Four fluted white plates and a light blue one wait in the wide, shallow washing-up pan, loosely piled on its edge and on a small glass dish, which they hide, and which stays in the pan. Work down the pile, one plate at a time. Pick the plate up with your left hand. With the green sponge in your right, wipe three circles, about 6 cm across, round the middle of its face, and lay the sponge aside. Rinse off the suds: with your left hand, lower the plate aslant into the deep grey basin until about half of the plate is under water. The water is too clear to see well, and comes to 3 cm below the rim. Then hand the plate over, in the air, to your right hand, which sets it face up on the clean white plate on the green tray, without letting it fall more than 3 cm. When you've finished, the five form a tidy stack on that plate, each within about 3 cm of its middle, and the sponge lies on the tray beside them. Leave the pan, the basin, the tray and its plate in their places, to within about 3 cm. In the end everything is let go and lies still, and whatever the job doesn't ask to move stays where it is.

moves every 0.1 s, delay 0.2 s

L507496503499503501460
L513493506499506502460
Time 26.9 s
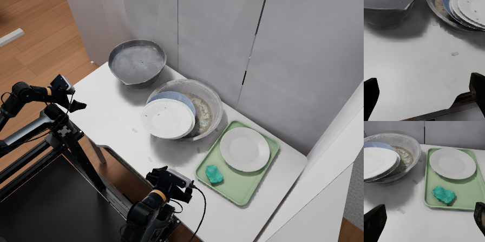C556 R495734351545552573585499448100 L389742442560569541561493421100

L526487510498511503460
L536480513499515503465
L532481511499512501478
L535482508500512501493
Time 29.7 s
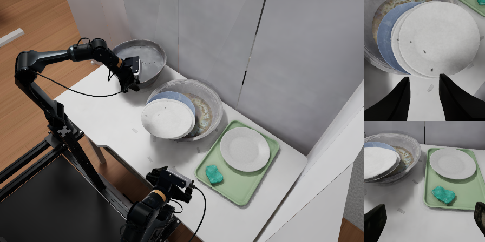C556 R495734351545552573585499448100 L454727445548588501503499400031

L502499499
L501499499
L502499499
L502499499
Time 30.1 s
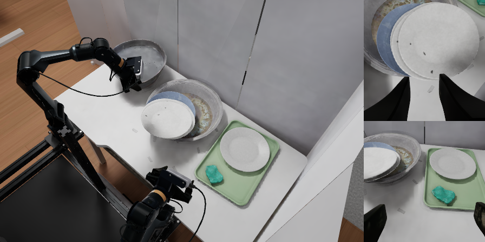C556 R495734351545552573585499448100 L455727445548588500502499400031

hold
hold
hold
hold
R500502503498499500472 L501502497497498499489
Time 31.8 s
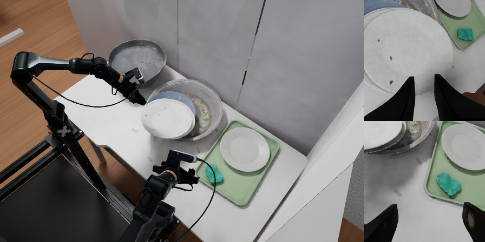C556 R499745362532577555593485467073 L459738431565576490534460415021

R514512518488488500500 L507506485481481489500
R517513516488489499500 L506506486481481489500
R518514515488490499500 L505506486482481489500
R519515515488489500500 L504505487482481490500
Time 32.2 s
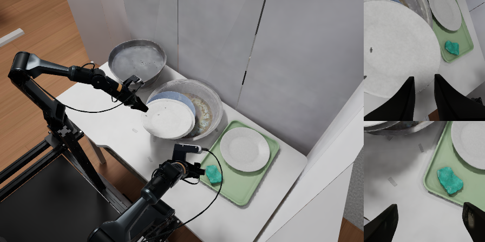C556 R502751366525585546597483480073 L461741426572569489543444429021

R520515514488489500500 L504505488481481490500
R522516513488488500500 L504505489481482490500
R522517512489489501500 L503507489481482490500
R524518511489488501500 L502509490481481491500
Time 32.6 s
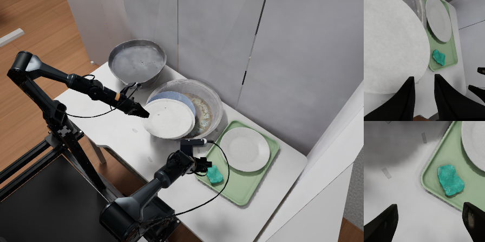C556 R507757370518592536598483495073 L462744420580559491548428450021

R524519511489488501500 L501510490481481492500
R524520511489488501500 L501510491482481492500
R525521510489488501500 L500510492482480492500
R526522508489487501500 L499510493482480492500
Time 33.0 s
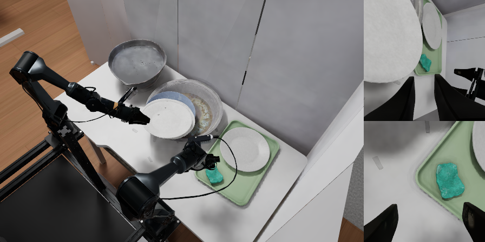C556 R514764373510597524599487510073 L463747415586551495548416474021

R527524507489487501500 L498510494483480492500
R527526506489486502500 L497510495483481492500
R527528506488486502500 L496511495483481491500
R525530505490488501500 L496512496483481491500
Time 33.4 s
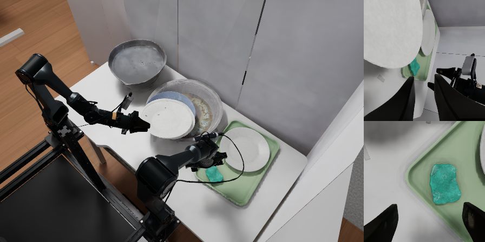C556 R521772375504599513597493524073 L463750410590544503544410500021

R520529503491490501500 L496512497485482492500
R515522501494492501500 L497509500488486494500
R511517501497495500500 L499510502490487494500
R508515501498496499500 L502510502490487494500
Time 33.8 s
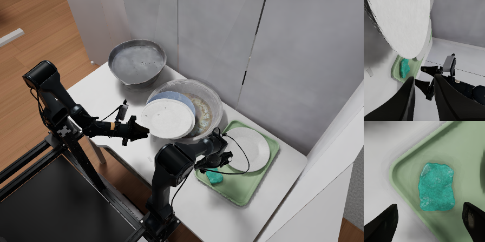C556 R528782377500600502593499536073 L462755406592538512535409522021

R507513501 L503510502491488494500
R505508500 L503507505494491495500
R503504500 L503505508497494496500
R502502499 L503504510498496497500
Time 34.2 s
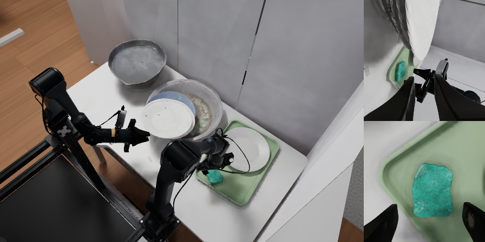C556 R529786377500600500592500539073 L463759405591536519528411535021

R502502499 L504503510499497497500
R502502499 L505503510500498497500
R502502499 L504503510500498498500
R501501499 L503501508
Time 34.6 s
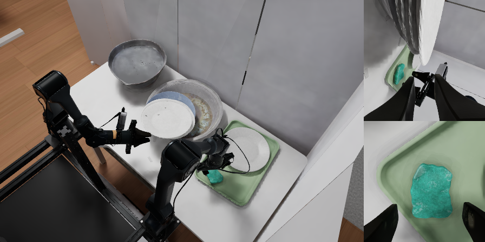C556 R530786377500600500592500539073 L464762406591535521526411538021

L501499507
L500498506
L500497506
L500498505
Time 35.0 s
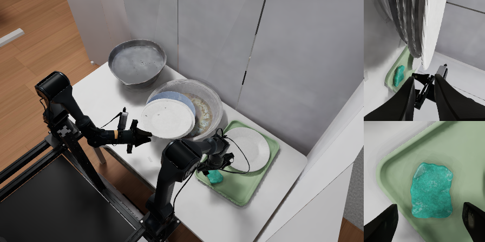C556 R530787377500600499592500540073 L465763407591535521525411539021

L500498505
L500498505
L500499504
L499500502
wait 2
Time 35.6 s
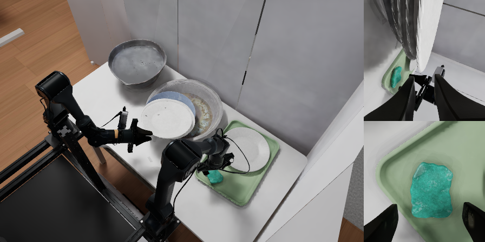C556 R530787377501600499592500540073 L465762408592534522523411539021

hold
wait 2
R500505503 L502504503
R500509505 L504508505500500502500
R500513506500501501500 L506510506
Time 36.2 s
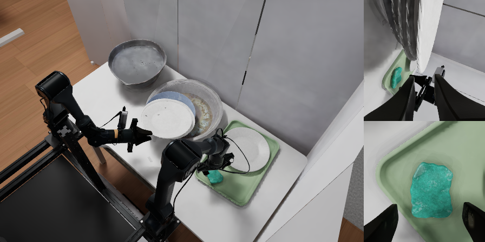C556 R530787377501600499592500540073 L465762408592534522524411539021

R500513507 L506510507
R499514505 L507508506
R499513504 L507505506
R498512503 L506504505
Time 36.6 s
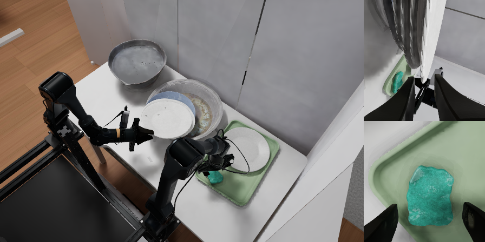C556 R531791378500600499592501540073 L466765411591534523524411538021

R497509502 L504503502
R495509500 L504503501
R495509500 L504503502
R494510499 L504504503
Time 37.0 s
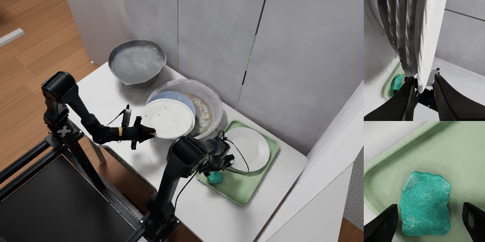C556 R532794379501600500592499540073 L468765413591534523524411538021

R494511499 L505504503
R494509499 L504504503
R495506499 L503504502
R495503499 L502503499
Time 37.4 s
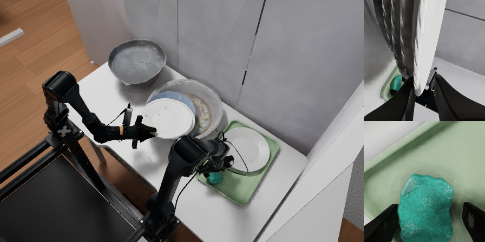C556 R531797379501600500592499540073 L469765414591534522524411538021

R495502499500501501467 L501503499499500502480
R495502499500501501467 L501503499499500502480
R495502499500501501481 L502502499499500502493
R495502499500501501485 L502499499
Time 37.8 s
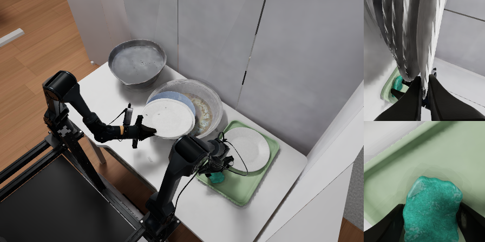C556 R531798379501600500592499540058 L469766415591535522525411538006

R496501499499501501485 L502498499
R497501499499501501485 L501498499
R497500499
hold
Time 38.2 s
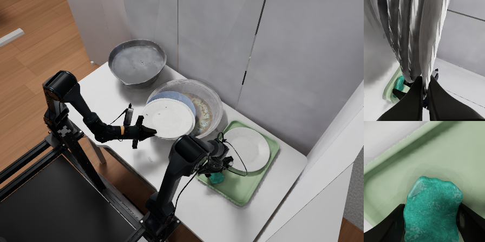C556 R531798379501600500592499540056 L469767415591536522526411539005

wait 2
R499490499 L500492500
R500481500 L500486500
R500465500 L500476501
R503451502 L501468501
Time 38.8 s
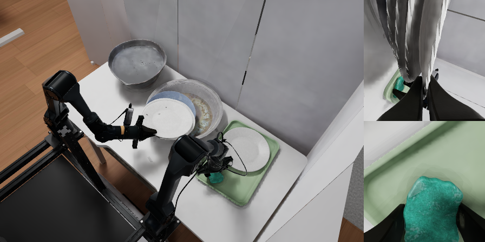C556 R530797378500600499592500539056 L469766415590537522527412539005

R501446506504502498490 L501469500502500498497
R498447507506503498490 L500474500503501498497
R495450508507505498490 L499478499503501498497
R497463507506504498490 L500484498503502499497
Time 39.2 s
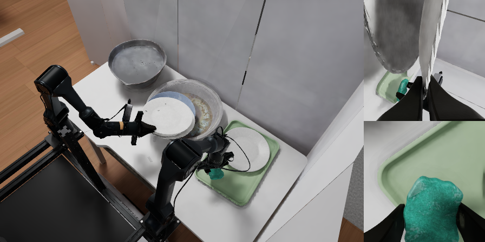C556 R529785378499600499592501539056 L469759415590537522527412539005

R495463508506505498490 L499487496505503498497
R493460509507506498490 L498488494507505498497
R491454511509507499490 L497488493508506498497
R494463509508505499490 L497490495507505498497
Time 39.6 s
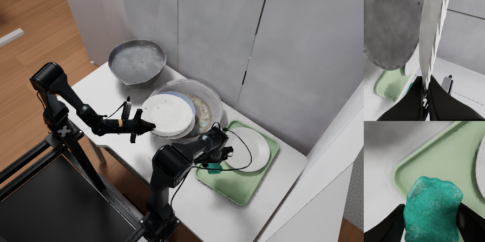C556 R527773380500600504594498534056 L469755415590537522528411536005

R492463510508506499490 L496493494508506498497
R489460511509506499490 L495494493509507498497
R486455512510508499490 L494494492511508497497
R490463510508506498490 L496492494509507497497
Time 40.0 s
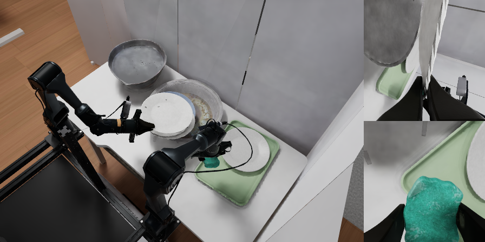C556 R523762382501599511596496527056 L468754413591536520529409530005

R486466513508506499490 L496491494510507496497
R481467516509506500490 L496491493510507496497
R477463519510507500490 L495492492511508496497
R483470515509506500490 L496492494509506496497
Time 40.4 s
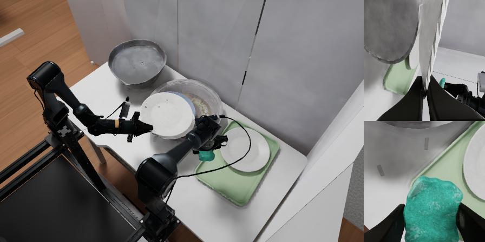C556 R518752385501598517598495520056 L466754411592535516531407520005

R480475517508506500490 L496492494509506495497
R476477521507506501490 L495492493510507495497
R470476525508506502490 L495492492511508495497
R480479519507505501490 L496492493509507496497
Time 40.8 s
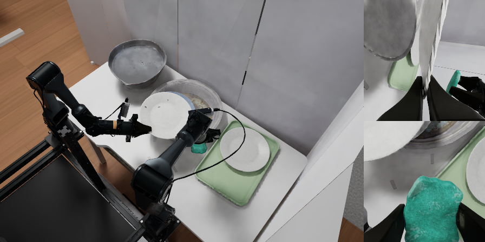C556 R510745391501597524599496514056 L465754410594533513532406511005

R480482520506505501490 L496492493509507496497
R476483523505505502490 L495492493510507496497
R471483527506505502490 L494493492511508495497
R480488521504504502490 L496492493509506495497
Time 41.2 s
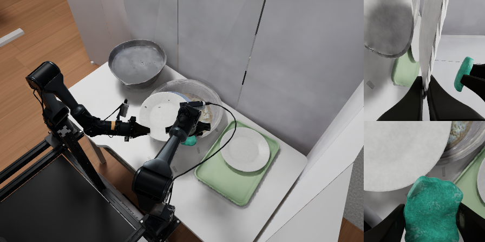C556 R500741398499596528600499508056 L464754408595531509531405501005

R481491521504504502490 L496492493508506495497
R481491523504504501490 L497492493508506496497
R480491524504504501490 L496493494508506496497
R484490523505504501490 L496493494507506496497
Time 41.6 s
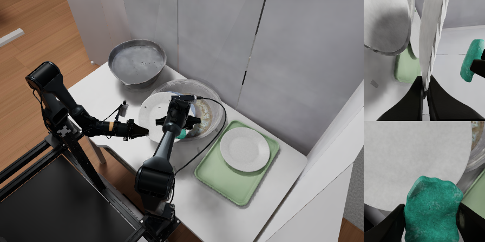C556 R491739404496595530600503504056 L462754407595530506530405491005

R490491520505503500490 L497493495505505496497
R493491517505503500490 L498492495505504496497
R494492516505502500490 L498492496504503495497
R495492514505502499490 L498492497504503495497
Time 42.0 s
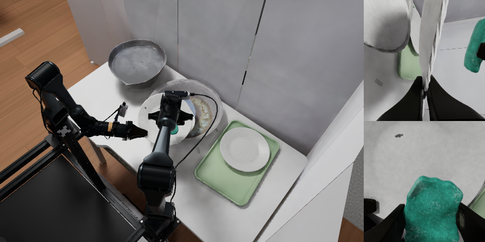C556 R484739409494595531600506501056 L461754406596529503530406485005

R496492514505501499490 L498492497503503496497
R497491513504501499490 L498493496503503496497
R497491514504501499490 L498493497503503496497
R497492513504501499490 L498493497504503496497
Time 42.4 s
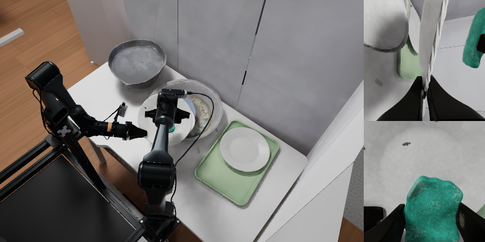C556 R481739411494595532600507499056 L461754405596528502528406482005

R499493510504501499490 L498493497503503496497
R501493509504501499490 L499493497503502496497
R503492508504501499490 L499494498502501497497
R504492508504500498490 L500496498
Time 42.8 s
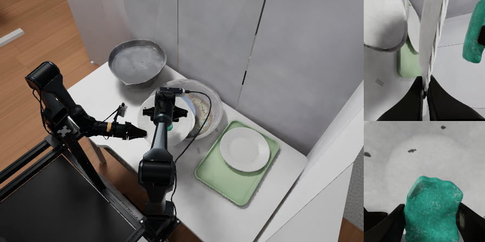C556 R479739412493595532600507498056 L461753405596527501527406480005

R504492508504500498490 L500498500
R504493508504500498490
R503494506504500499490
R502496504
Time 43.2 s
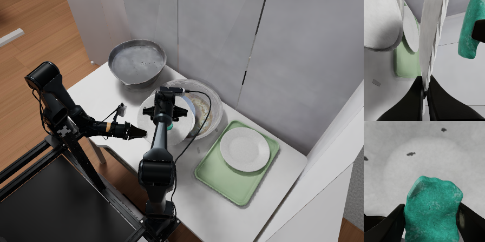C556 R480738413494594533600507498056 L461752404597525501525406478005

R501498502
hold
hold
hold
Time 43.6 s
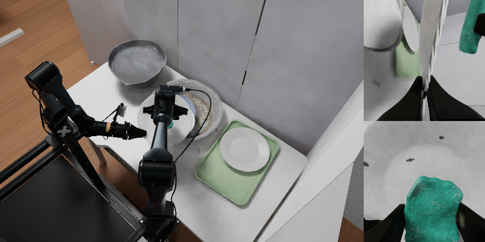C556 R480737415495593535600506498056 L461752404597525501525406478005

R504510500501501501490
R506521499
R505520498
R504520498501501502490
R503519498
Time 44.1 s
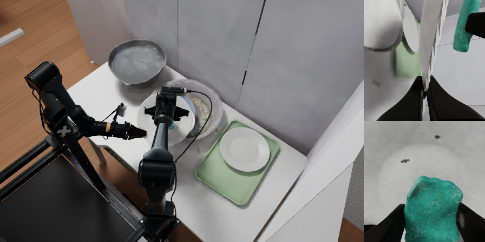C556 R482740415495593536600506497056 L461752404597525501525406478005

R503519498502501502490
R502516498
R501511498
R501509498
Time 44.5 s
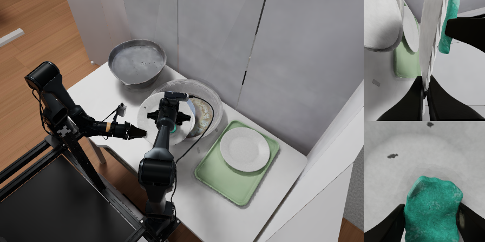C556 R483747415495593538600507496056 L461752404597525501525406478005

R500509498
R500511498
R500512498
R500512498
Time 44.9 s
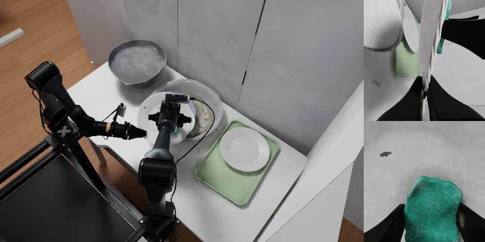C556 R484749415495592539600508496056 L461752404597525501525406478005

R500511497
R500509497
R500508497
R500508496
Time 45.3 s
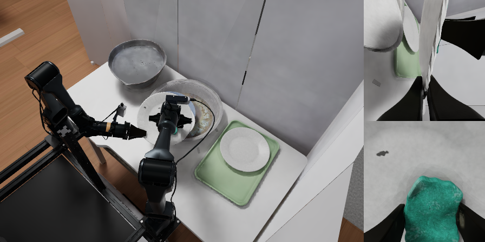C556 R484750415494591540600508496056 L461752404597525501525406478005

R499508496
R499508496
R499507497
R499505497
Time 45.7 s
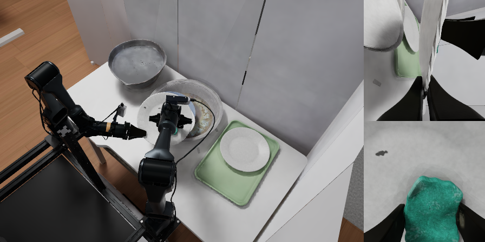C556 R484751415494591540600508496056 L461752404597526500525406478005

R499504498 L500498500
R500503498 L501497500
R500502498 L501497500
R500502498 L501497500
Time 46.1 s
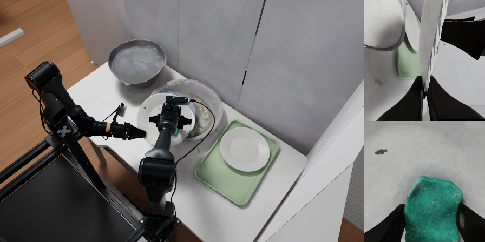C556 R484752415494592539600508496056 L460753404596526500526406478005

R500501499 L501497500
R500501499 L501497500
L501497500
R507497509 L501497499
R514493519 L501497499
R510487529 L501497499
R504481536 L501497497
R490480534504500499490 L500498494500503499497
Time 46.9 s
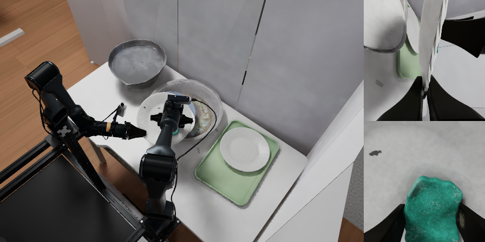C556 R485752417492593537599510496056 L460753406596527502527406479005

R479480531505501499490 L500499492501504500497
R468485519504501500490 L500499491501504500497
R461489509504500500490 L500499492501504500497
R463497494503500501490 L500499493501503500497
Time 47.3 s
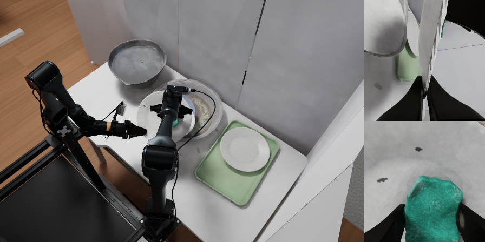C556 R483748425493593536600509496056 L461753407596526504526405481005

R467502483503500501490 L500499496
R481506475503500501490 L501497500
R491510471 L502496504
R507511474 L502496506501498498497
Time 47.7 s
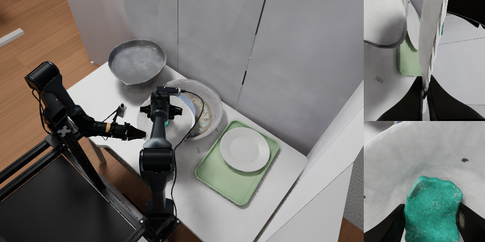C556 R474749422494593537600508495056 L460754403596528499527406479005

R519512477 L502496508500497498497
R529508488 L502496508499496498497
R536505497 L502496507499497498497
R534499510 L501496505499497498497
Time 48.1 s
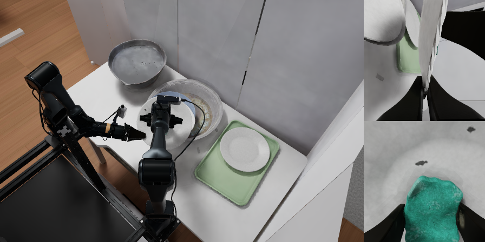C556 R476751415492591540599510495056 L460754403596528498526406477005

R529495520 L500498502
R515490529
R506485535 L499500496
R492483534502500498490 L499501493
